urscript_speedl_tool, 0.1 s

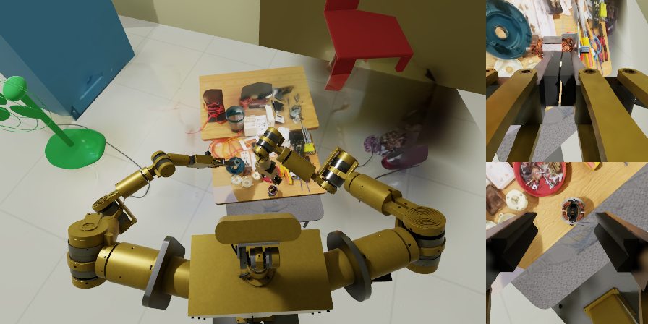R 98 1211 598, 15 97 20, 81 0 -58, 57. L -96 1213 682, 71 64 28, 69 -71 -14, 1. Camera 1404, -2 87 50, 100 2 0

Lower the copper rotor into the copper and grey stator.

speedl(in_tool([-0.210, -0.236, 0.087, 0.96, -1.29, -0.32]), a=5) # right
rq_move(96) # right
speedl(in_tool([0.000, 0.000, 0.000, 0.00, 0.00, 0.00]), a=5) # left
rq_move(255) # left
